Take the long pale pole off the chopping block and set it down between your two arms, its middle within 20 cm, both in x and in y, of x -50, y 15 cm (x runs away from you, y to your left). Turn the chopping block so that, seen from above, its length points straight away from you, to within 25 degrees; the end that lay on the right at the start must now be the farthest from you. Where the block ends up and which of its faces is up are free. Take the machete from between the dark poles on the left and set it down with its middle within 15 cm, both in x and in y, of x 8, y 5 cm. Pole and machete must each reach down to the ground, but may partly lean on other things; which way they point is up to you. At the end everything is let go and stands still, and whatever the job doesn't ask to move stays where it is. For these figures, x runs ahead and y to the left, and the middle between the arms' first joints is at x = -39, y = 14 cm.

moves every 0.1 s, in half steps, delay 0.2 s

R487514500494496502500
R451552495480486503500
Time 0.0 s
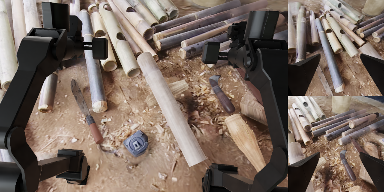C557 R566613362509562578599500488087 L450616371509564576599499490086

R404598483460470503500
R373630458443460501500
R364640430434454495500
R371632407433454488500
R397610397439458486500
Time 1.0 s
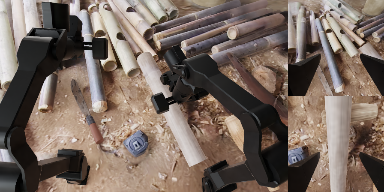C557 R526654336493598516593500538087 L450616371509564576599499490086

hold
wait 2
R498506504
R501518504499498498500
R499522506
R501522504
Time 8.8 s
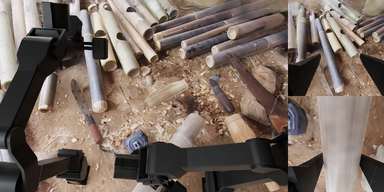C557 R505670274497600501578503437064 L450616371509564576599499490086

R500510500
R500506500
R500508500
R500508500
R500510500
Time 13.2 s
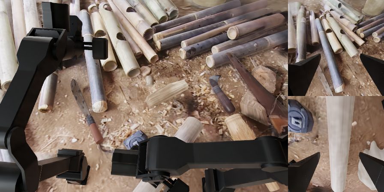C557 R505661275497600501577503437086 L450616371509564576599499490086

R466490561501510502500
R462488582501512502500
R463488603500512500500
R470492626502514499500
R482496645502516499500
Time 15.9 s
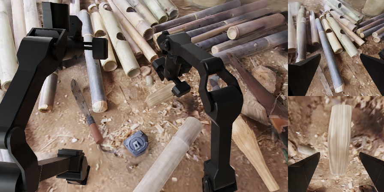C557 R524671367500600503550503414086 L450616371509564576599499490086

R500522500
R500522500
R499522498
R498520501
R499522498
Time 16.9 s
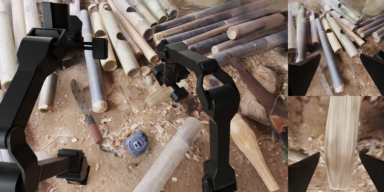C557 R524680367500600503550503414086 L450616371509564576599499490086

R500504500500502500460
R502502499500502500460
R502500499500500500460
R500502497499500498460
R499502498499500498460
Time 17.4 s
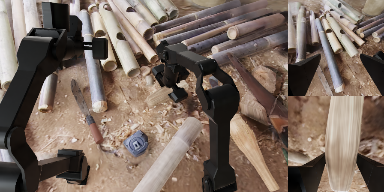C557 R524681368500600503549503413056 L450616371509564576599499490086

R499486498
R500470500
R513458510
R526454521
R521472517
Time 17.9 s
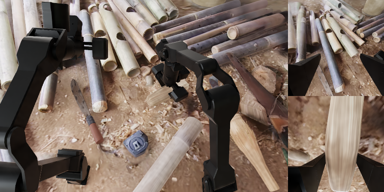C557 R524676367500600502549502413056 L450616371509564576599499490086

R506490508
hold
R500496503
hold
hold
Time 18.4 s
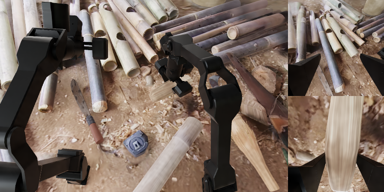C557 R527673370500600502550502413056 L450616371509564576599499490086

R507498502500484500490
R514500505500468500490
R518500507502460499490
R518502507502462499490
R518504507499462498490
R518504507499462498490
R518506507502460499490
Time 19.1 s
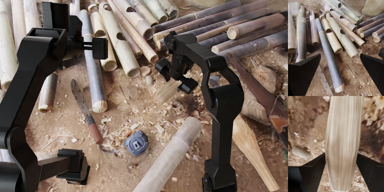C557 R531673371500600503573502432056 L450616371509564576599499490086

R518506507502460499490
R516506505499460498490
R518506507499462498490
R516508508502462499490
R516510508502462499490
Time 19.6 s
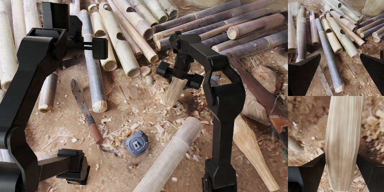C557 R535675373500600502592501460056 L450616371509564576599499490086

R518510507502462499490
R519510505499460498490
R510516503499476498490
R501520502500492500490
R500516500
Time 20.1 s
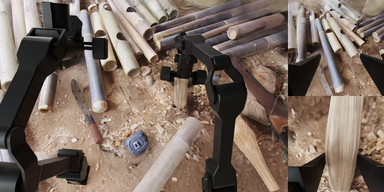C557 R539677374500600502600500490056 L450616371509564576599499490086

R501514502
R500508500
R500506500
R500502500500500500532
R500500500500500500532
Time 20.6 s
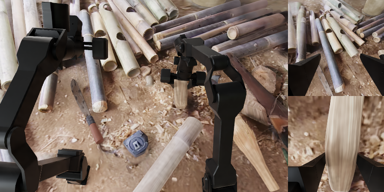C557 R539680375500600503599501489056 L450616371509564576599499490086

R502500499500500500530
R500500500500500500509
R499482498
R502464499
R509438496504500499500
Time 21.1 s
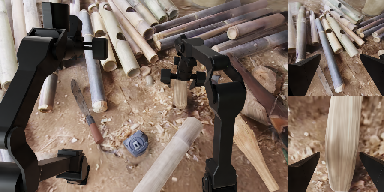C557 R539679375500600503599501489086 L450616371509564576599499490086

R520426493509500498500
R542420486520500497500
R557420479529500495500
R570424477534500495500
R570426477535500496500
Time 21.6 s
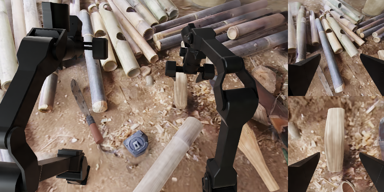C557 R546661372501599516599501489086 L450616371509564576599499490086

R572426476535500496500
R572426476535500496500
R569426475536500495500
R569424475536500495500
R567426476535500496500
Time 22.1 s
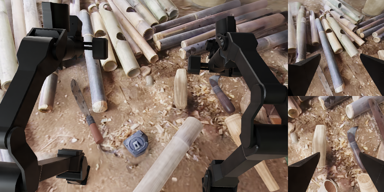C557 R564642366505589545599500489086 L450616371509564576599499490086

R565428476533500497500
R555440480528500497500
R545450483523500497500
R524474492513500498500
R508492497
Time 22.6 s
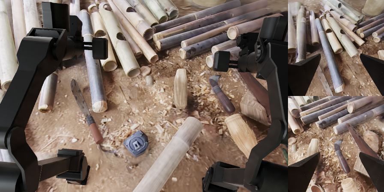C557 R579625361507574567599500489086 L450616371509564576599499490086

hold
hold
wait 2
L500520493493498498500
L499570476474488489500
L496632445448476482500
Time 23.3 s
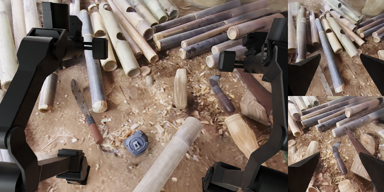C557 R580624360507572569599500489086 L450617371509565576600498490086

L493674412430464478500
L489686380420454480500
L487672357419450486500
L487638354427452493500
L489598373440460498500
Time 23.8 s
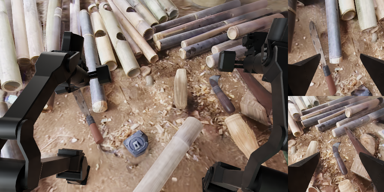C557 R580624360507572569599500489086 L448655346504595531595487528086

L493554418463476501500
L496520465484490502500
L500504493
hold
hold
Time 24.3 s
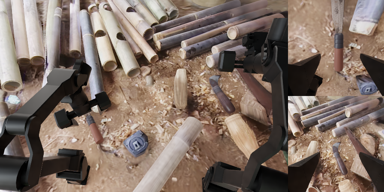C557 R580624360507572569599500489086 L447668328500600502588498548086

hold
L498510501500500500489
L497518502500498500489
L498524504500498500485
L498524504500498500492
L498524501500500500488
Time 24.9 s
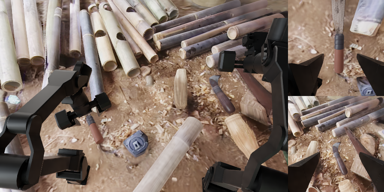C557 R580624360507572569599500489086 L446671329500600502587498549068

L500524500500500500495
L500524500
L500524500
L500524500
L501524502
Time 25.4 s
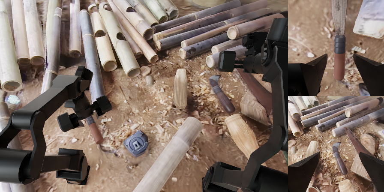C557 R580624360507572569599500489086 L446677329500600503587498549054

L501524502
L500524500
L500520500
L500518500
L500512503
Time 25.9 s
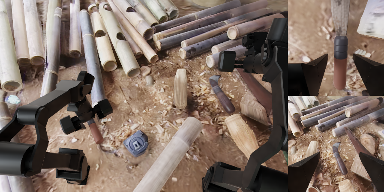C557 R580624360507572569599500489086 L446683329500600503587498549054

L500508500
L500504500500500500460
L502502499500500500460
L500500500500500500460
L500500500500500500475
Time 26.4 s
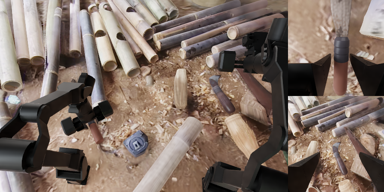C557 R580624360507572569599500489086 L446684329500600502587498549026

L500500500500500500475
L500500500500500500475
L496486498503500500490
L491470494504500502490
L490444493510500507490
L492428496517500509490
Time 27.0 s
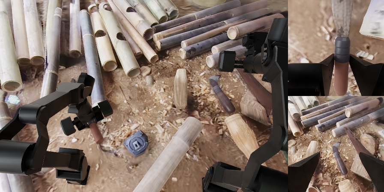C557 R580624360507572569599500489086 L445682328500600504587498549026

L494414499522500513490
L497410500525498513490
L498422501522500513490
L498438501517500509490
L499468498509500506490
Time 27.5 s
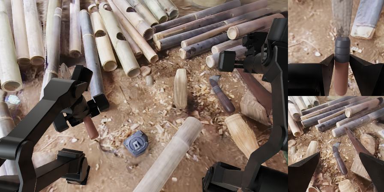C557 R580624360507572569599500489086 L444663328490597521587499549026

L498488501
hold
hold
hold
hold
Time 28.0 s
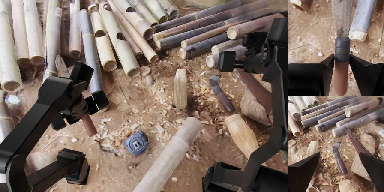C557 R580624360507572569599500489086 L444659328488596524587499549026

L506496508500502500490
L524492525500510500490
L549490548500520500490
L576492568500528500490
L605496579500534500490
L632506581502540499490
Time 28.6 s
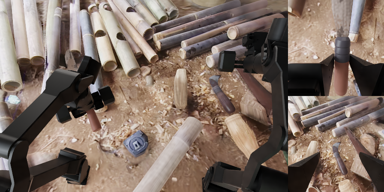C557 R580624360507572569599500489086 L453657336490596525592499538026

L654518571502542499490
L671532556500542500490
L675544535500542500490
L666550517500538500490
L644550501500532500490
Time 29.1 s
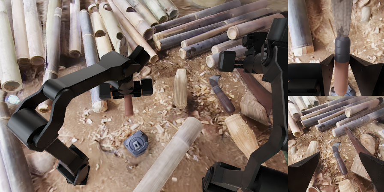C557 R580624360507572569599500489086 L486662351499596527600499506026

L610542492500524500490
L567528492500516500490
L526510498500506500490
L506502501
hold
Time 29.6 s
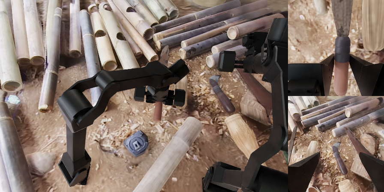C557 R580624360507572569599500489086 L514673351505596526599499484026

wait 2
L500510500491500502490
L499518498482500503490
L499524498477500503490
L500524497475500504490
L502524499475500504490
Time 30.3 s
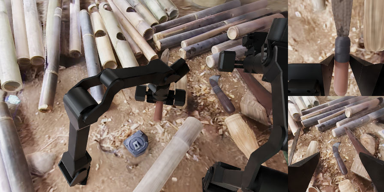C557 R580624360507572569599500489086 L514676351503599517599499485026

L500522497477500503490
L502522499486502501490
L500524500493502500490
L502520499
L500516497
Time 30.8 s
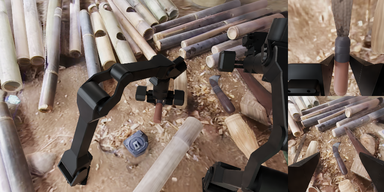C557 R580624360507572569599500489086 L514682351501600502599499484026

L499512498
L500508500
L500508500
hold
L499502498498500501527
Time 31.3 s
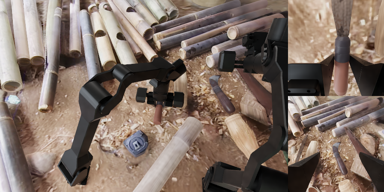C557 R580624360507572569599500489086 L514684350501600502599499484026

L499500498498500501527
L500500500500500500525
hold
L499480498
L499460498
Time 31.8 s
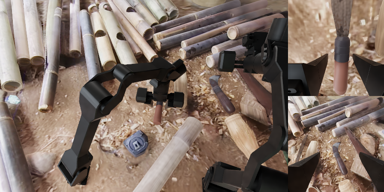C557 R580624360507572569599500489086 L514684350501600501599499484052

L490434497506500498508
L482420493512500499508
L464414489520498497518
L449414486528498497512
L444420485528500497518
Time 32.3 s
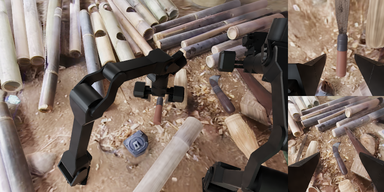C557 R580624360507572569599500489086 L510668349502600509599499484067

L446424486525500496511
L470456490515500496506
L490486497
hold
hold
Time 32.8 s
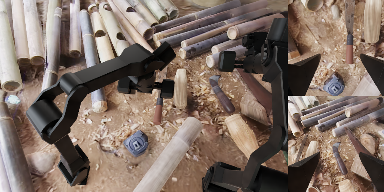C557 R580624360507572569599500489086 L501654347505597525599499484086

hold
hold
hold
hold
hold
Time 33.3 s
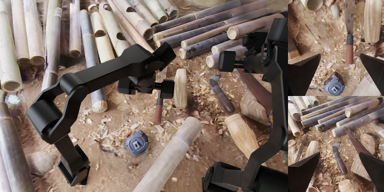C557 R580624360507572569599500489086 L501654347505597525599499484086

hold
hold
hold
hold
hold
